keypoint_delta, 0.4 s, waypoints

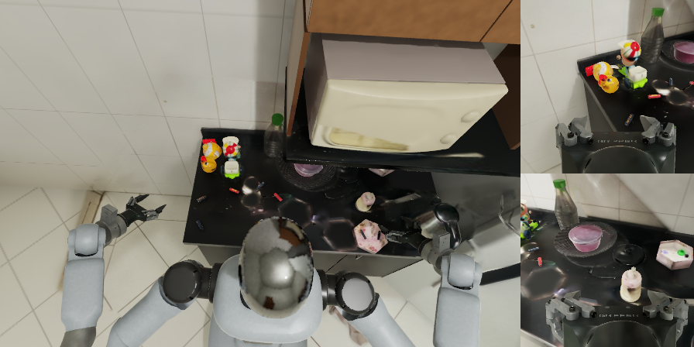R 518 1022 377, -28 61 74, 94 3 33, 102. L -383 1032 457, 41 56 72, 87 1 -50, 84. Camera 1262, 2 87 49, 100 -2 0

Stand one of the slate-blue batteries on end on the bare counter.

L527627583505503448608505445
